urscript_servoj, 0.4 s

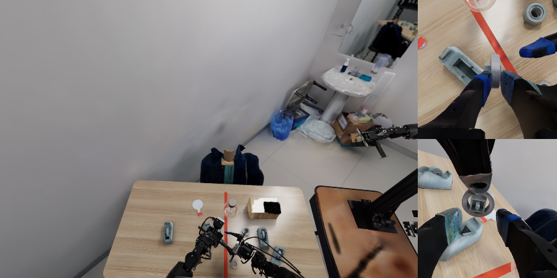R joints 19 34 -67 74 7 -5 39, 282 15 170, 51 86 1, 77 -46 44, 34. L joints -11 -22 30 117 -23 7 76, 291 46 187, 51 -31 -80, -51 -86 0, 10. Camera -69 66 1278, 68 4 -73, 6 -100 -1
servoj([0.3365, 0.5991, -1.1685, 1.2832, 0.1205, -0.0836, 0.6772]) # right
rq_move(163) # right
servoj([-0.1971, -0.3850, 0.5151, 2.0411, -0.3999, 0.1290, 1.3327]) # left
rq_move(229) # left

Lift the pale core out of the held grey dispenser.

servoj([0.3393, 0.5654, -1.1723, 1.2378, 0.1046, -0.0912, 0.6887]) # right
rq_move(210) # right
servoj([-0.1974, -0.3856, 0.5159, 2.0414, -0.3999, 0.1296, 1.3319]) # left
rq_move(255) # left
